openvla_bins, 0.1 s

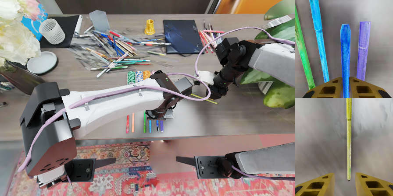R 278 -23 536, -1 42 91, 39 -83 39, 23. L 43 80 526, 0 42 91, 100 -2 1, 6. Camera 553, 1 -42 -91

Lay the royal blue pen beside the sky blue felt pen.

128 131 136 128 128 128 67 128 129 130 128 128 128 0
